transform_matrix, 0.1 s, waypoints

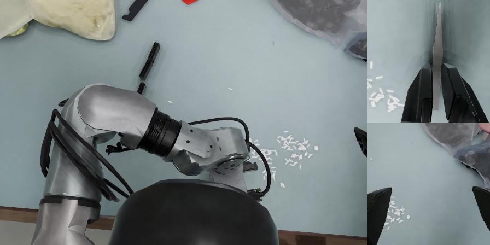R 243 -268 167, 73 34 -60, 42 -91 -1, 82. L 149 -39 12, -17 -4 -98, -32 95 2, 9. Camera 112 23 687, 18 2 -98, 12 -99 0
right matrix: 0.543 0.423 0.725 0.243 0.247 -0.906 0.344 -0.268 0.803 -0.007 -0.597 0.167; gripper: 0.082
left matrix: -0.931 -0.321 -0.172 0.149 -0.319 0.947 -0.042 -0.039 0.176 0.016 -0.984 0.012; gripper: 0.009

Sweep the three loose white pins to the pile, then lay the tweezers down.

right matrix: 0.542 0.423 0.726 0.243 0.248 -0.906 0.343 -0.268 0.803 -0.006 -0.596 0.167
left matrix: -0.907 -0.392 -0.155 0.157 -0.387 0.920 -0.062 -0.049 0.167 0.004 -0.986 0.014
